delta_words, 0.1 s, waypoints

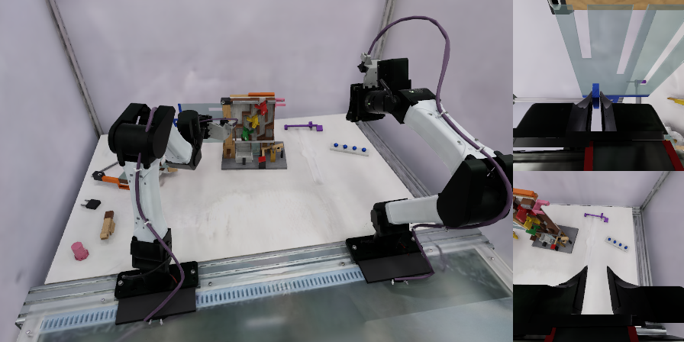R 293 455 823, -19 44 88, 98 0 21, 38. L -227 520 934, -1 -1 100, 0 100 1, 12. Camera 727, 0 63 77, 100 0 0

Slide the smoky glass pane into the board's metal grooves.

R right 0 tipaway 1 open 1 L right 12 tipnear 1 close 12
